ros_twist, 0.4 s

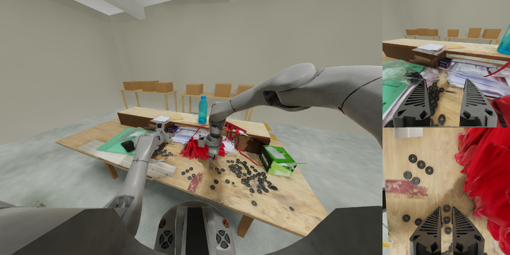R 284 -112 23, 0 1 -100, 94 -33 0, 34. L 515 223 123, 89 0 -45, 0 -100 0, 119. Base. Camera -238 23 585, 89 0 -46, 0 -100 0

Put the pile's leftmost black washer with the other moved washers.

right_twist: {linear: {x: -0.005, y: 0.001, z: -0.017}, angular: {x: 0.01, y: 0.02, z: 0.00}}
right_gripper: {position: 0.035}
left_twist: {linear: {x: 0.000, y: 0.000, z: 0.000}, angular: {x: 0.00, y: 0.00, z: 0.00}}
left_gripper: {position: 0.119}
cmd_vel: {linear: {x: 0.000, y: 0.000}, angular: {z: 0.000}}
